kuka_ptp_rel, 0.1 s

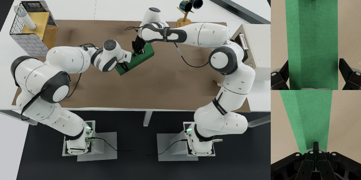R joints -12 36 55 -97 -6 121 97, 499 32 105, -22 32 -92, -83 -56 0, 0. L joints -29 -1 -9 -143 5 160 18, 447 117 51, 24 -13 -96, -81 -57 -13, 88. Camera -203 21 1079, 40 0 -92, 1 -100 0

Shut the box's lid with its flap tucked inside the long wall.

R: PTP_REL {A1 0.59, A2 0.46, A3 -0.43, A4 0.57, A5 -0.24, A6 -0.12, A7 -0.01}
L: PTP_REL {A1 0.00, A2 -0.01, A3 0.04, A4 -0.05, A5 0.16, A6 0.13, A7 -0.16}
